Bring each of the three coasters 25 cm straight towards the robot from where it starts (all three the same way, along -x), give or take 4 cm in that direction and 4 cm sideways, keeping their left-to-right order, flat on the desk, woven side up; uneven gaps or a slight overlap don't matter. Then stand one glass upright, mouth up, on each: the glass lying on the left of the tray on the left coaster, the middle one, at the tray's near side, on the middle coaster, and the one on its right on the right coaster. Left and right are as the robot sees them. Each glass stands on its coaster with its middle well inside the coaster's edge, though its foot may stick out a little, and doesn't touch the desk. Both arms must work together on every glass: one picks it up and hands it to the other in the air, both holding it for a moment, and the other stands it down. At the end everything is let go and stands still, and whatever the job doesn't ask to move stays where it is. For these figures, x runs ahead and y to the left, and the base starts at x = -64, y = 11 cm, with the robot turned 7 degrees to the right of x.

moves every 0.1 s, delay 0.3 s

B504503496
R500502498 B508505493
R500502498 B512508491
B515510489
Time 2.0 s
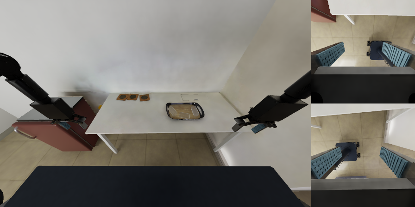C542 R605601304496600501600504494086 L387611316501600502600498502086 E500543

B516511489
B516511488
B516510488
B516510488
B516510488
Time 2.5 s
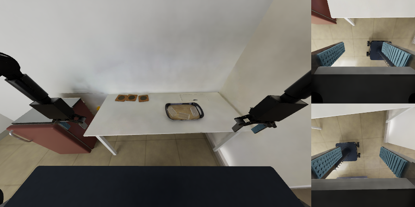C542 R606600309496600501600504496086 L388611318501600502600498503086 E500543

B516511488
B516511488
B516511488
B516510488
B516510487
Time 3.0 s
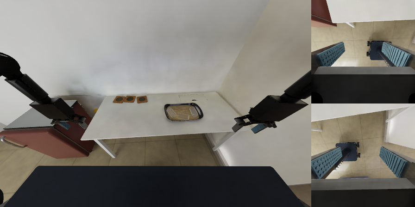C543 R602598306496600501600504495086 L384609318501600502600498502086 E500543

B516510488
B516511487
B517511487
B517511488
B517510488
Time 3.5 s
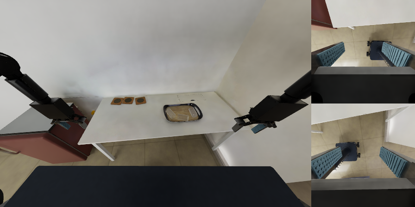C542 R612599307496600501600504493086 L394609323502600502600498500086 E500543

B516510488
B516510488
B516511488
B516511488
B516511488
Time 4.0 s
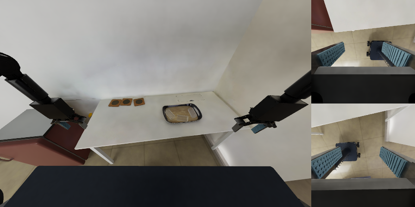C542 R605600308496600501600504494086 L387611321501600502600498501086 E500543

B516511488
B516510487
B516510487
B516510488
B516511488
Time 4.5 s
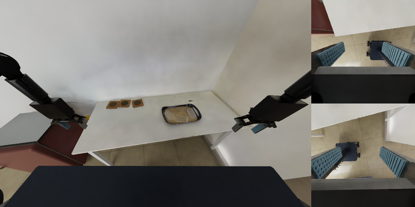C543 R606600310496600501600504494086 L388610322501600502600498502086 E500543

B516511488
B516511488
B516511488
B516510488
B516510487
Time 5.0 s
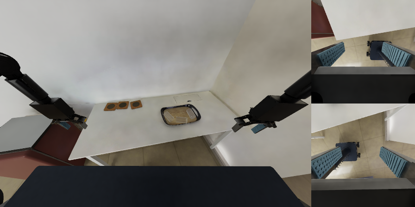C543 R608600310496600501600504494086 L390610323501600502600498501086 E500543

B516510487
B516511488
B516511488
B516511488
B516511488
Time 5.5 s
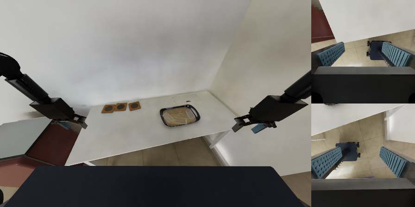C543 R608600307496600501600504495086 L390610318501600502600498502086 E500543

B516510488
B515510488
B515510488
B515511487
B516511487
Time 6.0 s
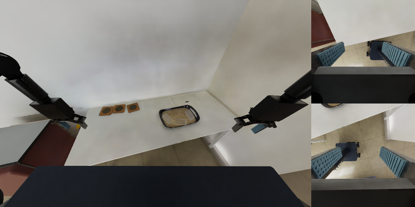C543 R607601307496600501600504495086 L389612319501600502600498502086 E500543

B516511488
B516511488
B516511488
B516510488
B516510487
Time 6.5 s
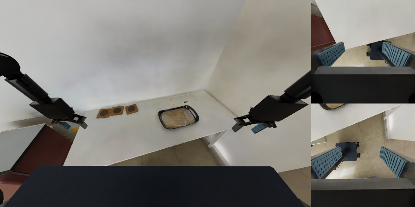C543 R609598308496600501600504495086 L391609320501600502600498502086 E500543

B516510488
B516511488
B516511488
B516511488
B516511487
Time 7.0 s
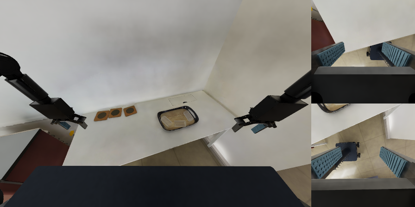C542 R607601307496600501600504493086 L390611322501600502600498501086 E500543

B516511487
B516511487
B516510488
B515510488
B515510488
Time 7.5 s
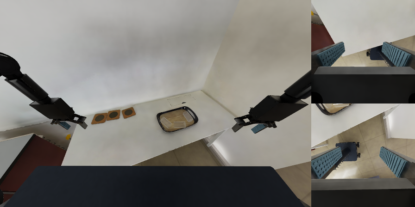C543 R605603306496600501600504494086 L387613320501600502600498501086 E500543

B515511488
B516511488
B516511488
B516511488
B516511488
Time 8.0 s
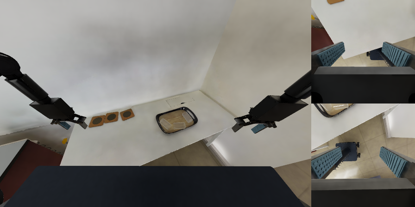C542 R605598305496600501600504495086 L387609317501600502600498502086 E500543

B516511488
B516510487
B516510487
B516510487
B515511488
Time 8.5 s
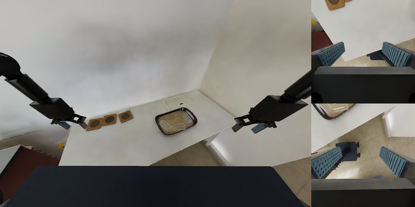C542 R606600308496600501600504494086 L388610322501600502600498501086 E500543

B515511488
B515511488
B516511488
B516511488
B516511488
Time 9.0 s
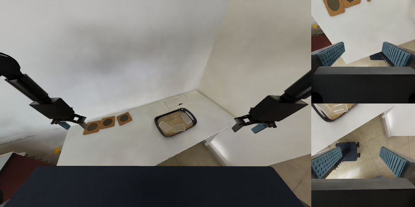C542 R609601306496600501600504495086 L391611316501600502600498503086 E500543

B516511487
B516510487
B516510488
B515510488
B515511488
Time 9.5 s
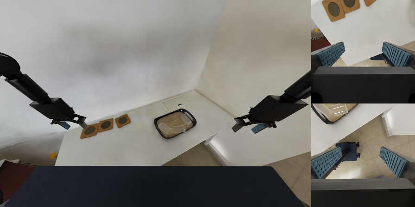C542 R608598312496600501600504494086 L390609326501600502600498501086 E500543

B515511488
B511508491
B507506494
hold
hold
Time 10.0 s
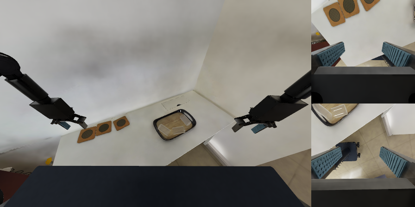C542 R611596307496600501600504496086 L393606317501600502600498503086 E500543

hold
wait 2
L501505505501499500495
L502511509502498501495
L504522517503495502491
L506531524505494502495
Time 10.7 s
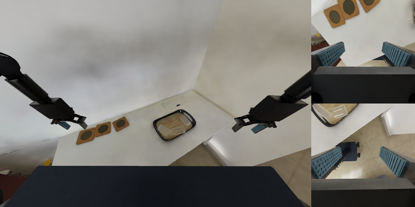C543 R606600303496600501600504493086 L388611318502600503600498501086 E500543

L507541532507493502494
L508548537507491503500
L510551539507490503493
L510552540508490503500
L510553540508491503494
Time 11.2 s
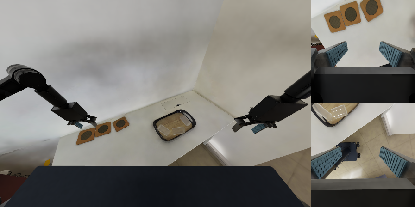C543 R606600303496600501600504493086 L391626330498599512599501513075 E500543

L510553540508491503500
L511552540508491504493
L511552540508491504500
L512553540508491503494
L512553540508491503500
